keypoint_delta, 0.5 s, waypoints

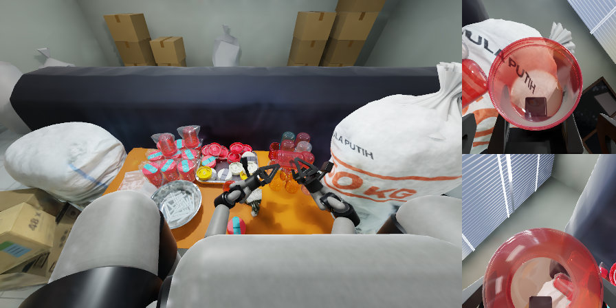R 255 469 434, -55 -44 71, 10 81 58, 69. L 176 488 419, 83 -40 39, -11 -81 -58, 90. Base. Camera 721, -1 70 72, 100 1 0

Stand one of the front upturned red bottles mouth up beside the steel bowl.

R500499501500513508497488490 L537476524498499499499497500
